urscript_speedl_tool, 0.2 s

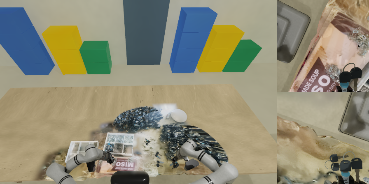R 301 1122 308, -3 100 3, -92 -1 -39, 13. L -194 1117 317, 25 96 14, -49 -1 87, 13. Camera 1208, 1 73 68, 100 -1 0

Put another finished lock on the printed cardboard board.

speedl(in_tool([-0.048, 0.138, 0.003, 0.01, 0.02, 0.62]), a=5) # right
rq_move(255) # right
speedl(in_tool([0.088, 0.115, -0.024, -0.12, 0.08, -0.41]), a=5) # left
rq_move(255) # left
